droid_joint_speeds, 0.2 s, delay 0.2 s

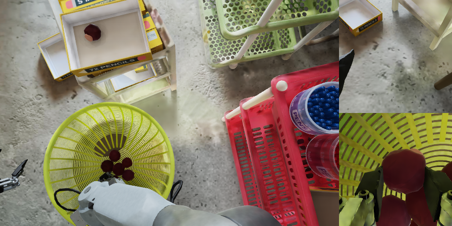R joints -128 -80 69 114 51 -26 -19, 320 7 314, 3 15 -99, 77 63 12, 33. L joints 101 -45 -55 -127 -49 34 7, 409 307 407, 76 -27 -59, -30 -95 5, 92. Camera 441 -205 1160, 14 3 -99, 1 -100 -3

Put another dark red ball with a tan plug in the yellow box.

[0.17, 0.02, -0.10, 0.05, 0.31, 0.27, 0.15, 0.68, 0.00, 0.00, 0.00, 0.00, 0.00, 0.00, 0.00, 0.00]
